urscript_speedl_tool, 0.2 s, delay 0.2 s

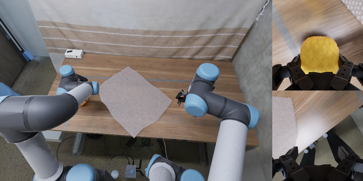R 255 742 397, -2 100 0, 73 1 -69, 85. L -397 993 629, 0 100 0, 88 0 -47, 73. Camera 1046, 0 82 57, 100 0 0

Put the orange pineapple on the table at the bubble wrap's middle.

speedl(in_tool([0.000, 0.000, 0.000, 0.00, 0.00, 0.00]), a=5) # right
rq_move(0) # right
speedl(in_tool([-0.001, 0.001, -0.060, 0.00, 0.00, 0.00]), a=5) # left
rq_move(156) # left
